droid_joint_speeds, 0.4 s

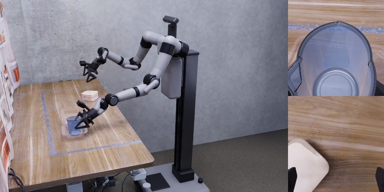R joints -15 26 1 -118 35 90 19, 581 -286 151, 56 -19 -81, 8 -96 28, 89. L joints -24 2 14 -60 -1 22 -9, 744 304 58, 88 6 -47, 7 -100 0, 61. Torso joints 699. Base. Camera 902 1877 791, -32 -88 -34, -94 34 0

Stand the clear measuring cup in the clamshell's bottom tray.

[0.00, 0.00, 0.00, 0.00, 0.00, 0.00, 0.00, 0.01, 0.00, 0.00, 0.00, 0.00, 0.00, 0.00, 0.00, 0.00, 0.000, 0.000, 0.000, 0.000]
